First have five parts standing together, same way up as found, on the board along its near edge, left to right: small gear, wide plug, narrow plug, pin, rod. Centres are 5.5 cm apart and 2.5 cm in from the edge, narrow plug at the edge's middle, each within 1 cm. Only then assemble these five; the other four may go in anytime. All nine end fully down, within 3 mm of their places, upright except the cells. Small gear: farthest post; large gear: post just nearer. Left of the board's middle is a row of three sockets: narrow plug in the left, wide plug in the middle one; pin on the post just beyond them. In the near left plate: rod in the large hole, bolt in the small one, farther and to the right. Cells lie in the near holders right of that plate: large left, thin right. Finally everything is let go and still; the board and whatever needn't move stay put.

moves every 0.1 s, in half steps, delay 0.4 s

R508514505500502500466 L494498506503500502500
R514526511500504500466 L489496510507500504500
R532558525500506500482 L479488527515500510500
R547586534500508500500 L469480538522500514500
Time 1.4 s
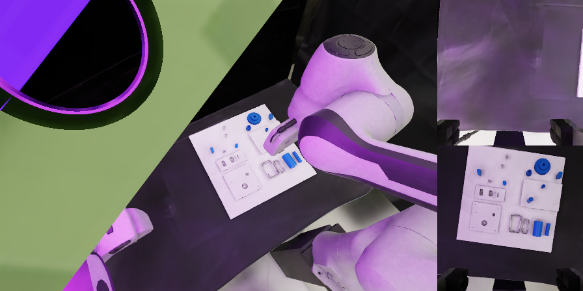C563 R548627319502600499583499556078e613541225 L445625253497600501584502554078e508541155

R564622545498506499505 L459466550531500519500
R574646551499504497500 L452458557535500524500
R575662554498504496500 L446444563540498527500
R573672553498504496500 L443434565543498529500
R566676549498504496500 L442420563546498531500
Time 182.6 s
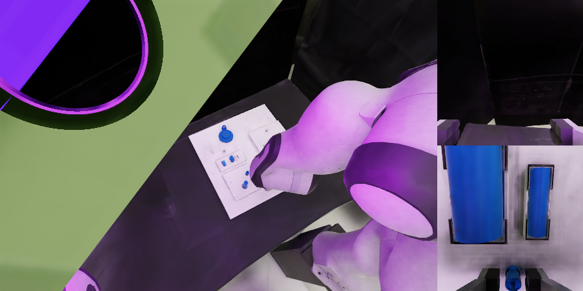C563 R562699314508599486589500545012e556547277 L423581282451553570583503556078e509541156

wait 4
R500484500
R500468500
R491432504
R479400499
R433394505497506505490e674426451
R393398506492506509490e653440466
R357424517489508510490e552474466
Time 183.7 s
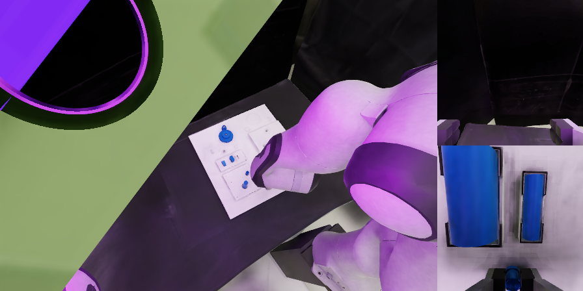C563 R563697318510599488588496546012e559545275 L423581282451553570583503556078e509541156

R341452535490508508490
R341478554493504500490
R349498568495502492490
R358514576496498488490
R365524583496498488490
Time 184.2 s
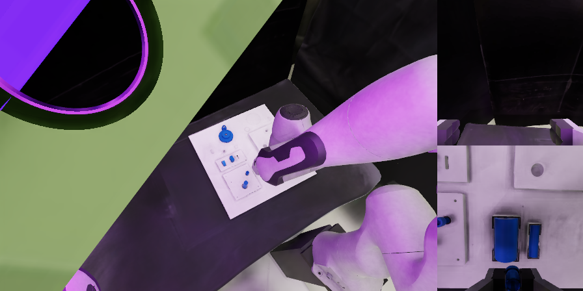C563 R546681326505599488589501545012e569540269 L423581282451553570583503556078e509541156

R379532580495500490490e377582527
R390536578495500492490e395582536
R418542560495502492490
R441546546494504494490
R466546528496504495490
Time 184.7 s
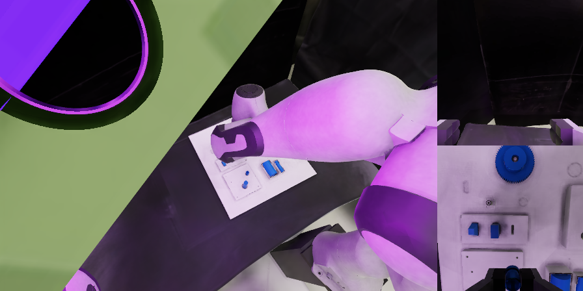C563 R516679339505599488589501545012e552547268 L423581282451553570583503556078e509541156

R482540517497504498490
R491530511
R495518508
R495506508
R495496508
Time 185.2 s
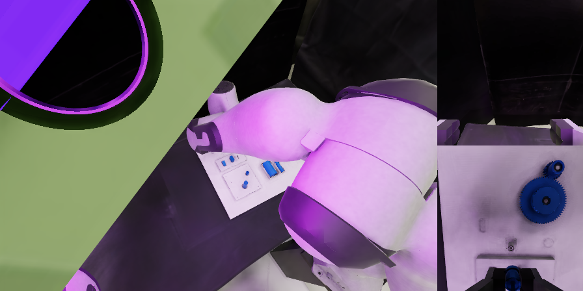C563 R506688346508599487589499545012e539558272 L423581282451553570583503556078e509541156

R495492508
R496490507
R496490507
R497490505
R497490505
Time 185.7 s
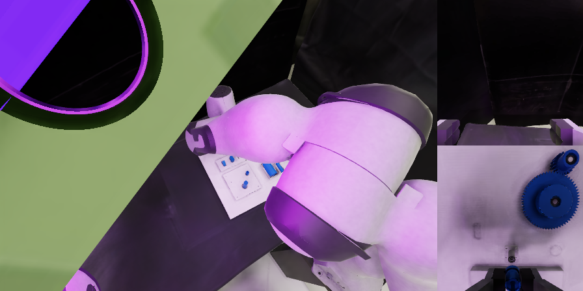C563 R506692346508599486589499545012e536561274 L423581282451553570583503556078e509541156

R499492502
R500494500
R501494498
R501494498
R501494498
R501496498
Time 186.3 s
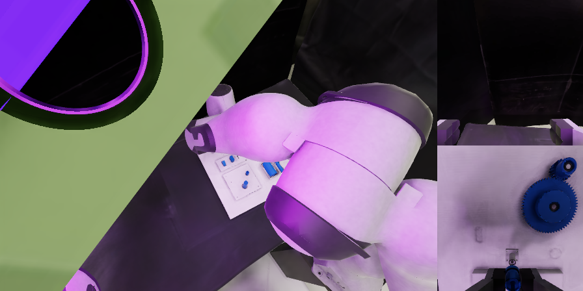C563 R505691347507599486589500545012e536561274 L423581282451553570583503556078e509541156

R501496498
R501496498
R501496498
R499496497
hold
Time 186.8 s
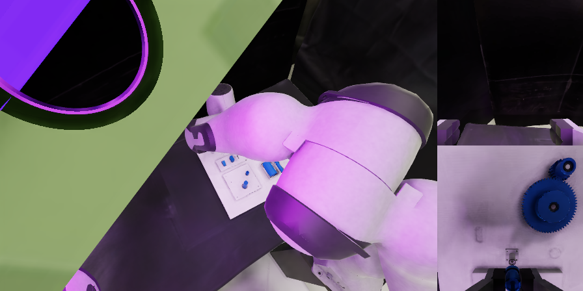C563 R505691347507599486590500544012e536561274 L423581282451553570583503556078e509541156

hold
hold
hold
R502502497
R502510497
R503518495
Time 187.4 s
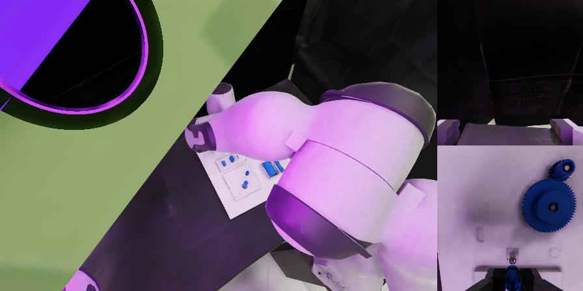C563 R505690347507599485590500545012e537561274 L423581282451553570583503556078e509541156

R503524495
R502530497
R501532498
R502534501
R501532506
R500530507
R499528509
R498524511
R498524511
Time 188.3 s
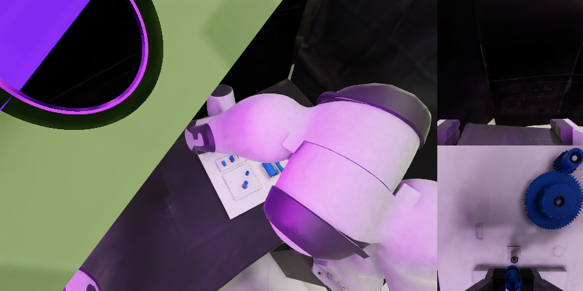C563 R505693346507598484589501545012e536562274 L423581282451553570583503556078e509541156

R497524512
R497522512
R497522512
R497522512
R497520512
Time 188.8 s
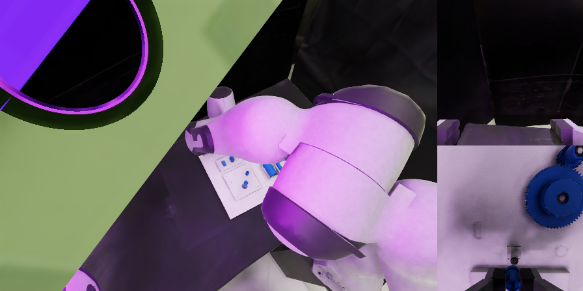C563 R505694345508598484589500545012e535563274 L423581282451553570583503556078e509541156

R498518511
R496512510
R496506507
R497506505
R499504502
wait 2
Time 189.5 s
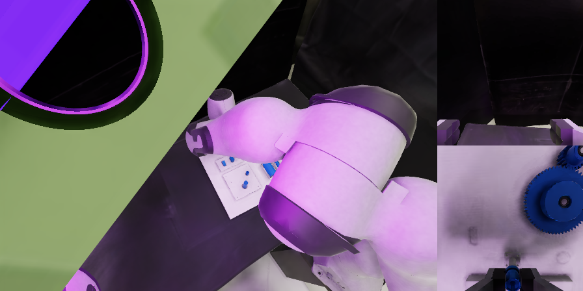C563 R505696346507599485590500544012e535564275 L423581282451553570583503556078e509541156

R499496502
R500496500
R500496500
hold
hold
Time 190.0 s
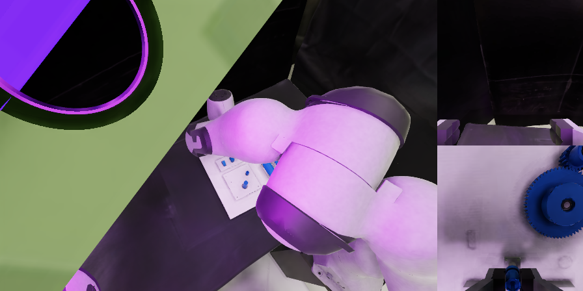C563 R505697347507599486589500545012e534564275 L423581282451553570583503556078e509541156

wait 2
R500482500500500500516
R500468500500500500516
R500430500500500500515
R503398495
R513358482
R525332471499502497500
R554330451503504499500
R577338433503504502500
R603390414504504505540e724382482
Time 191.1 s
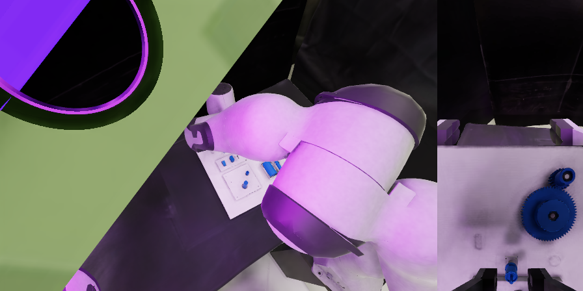C563 R504687350506599488589500546027e540559273 L423581282451553570583503556078e509541156

R619440400505504508540e747402508
R611482402504504512536
R595500408503502514514
R568504422503502514500
R548506435504502509500e627488511
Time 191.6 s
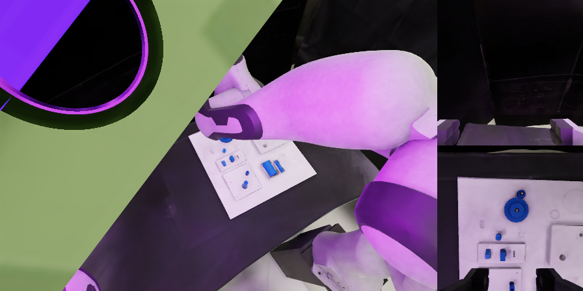C563 R514659348508600496589495546063e561543267 L423581282451553570583503556078e509541156

R531510446503502507500e589494509
R521514454
R513516461
R508514468
R505514473
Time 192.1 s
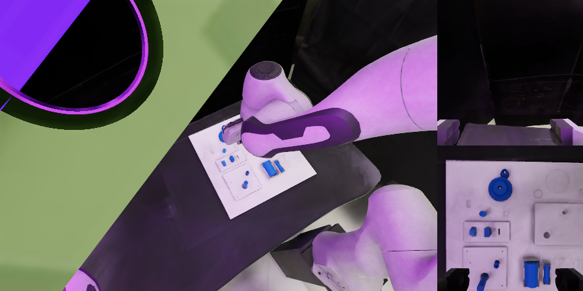C563 R528659340502600500589498545076e586536270 L423581282451553570583503556078e509541156

R504512474
R504512474
R504512474
R503510476
R502506485
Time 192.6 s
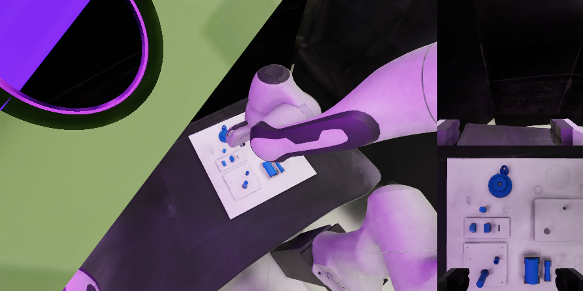C563 R529659338500600500590500544076e591536270 L423581282451553570583503556078e509541156

R503502492
hold
hold
hold
hold
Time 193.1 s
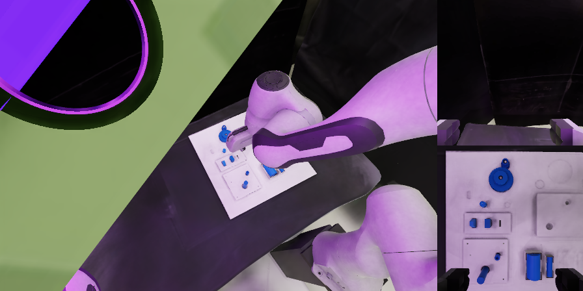C563 R529661335501600499590499544076e592536270 L423581282451553570583503556078e509541156

hold
hold
hold
hold
hold
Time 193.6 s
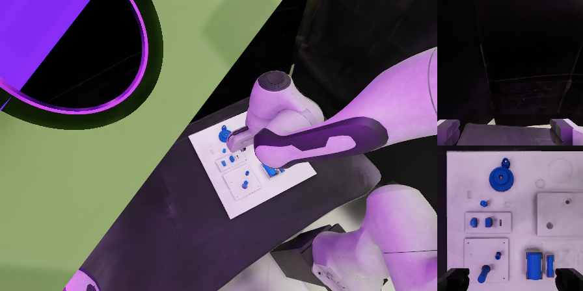C563 R529660335500600499590500544076e593536270 L423581282451553570583503556078e509541156

hold
hold
hold
hold
hold
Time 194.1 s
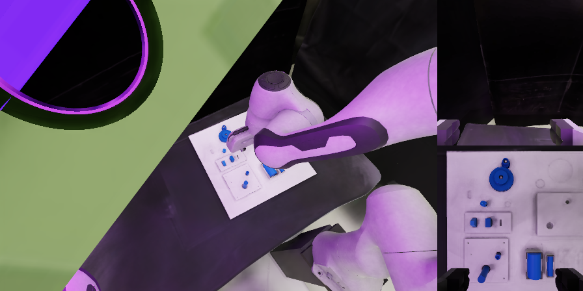C563 R529660335500600499590500544076e593536270 L423581282451553570583503556078e509541156

hold
hold
hold
hold
hold
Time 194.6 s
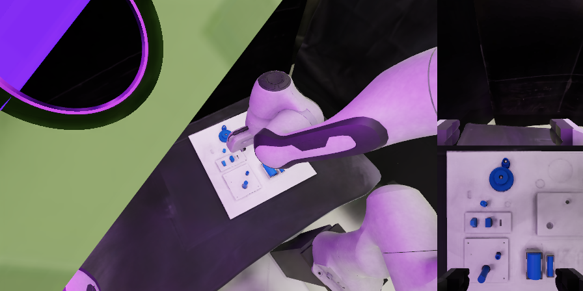C563 R529660335500600499590500544076e593536270 L423581282451553570583503556078e509541156

done
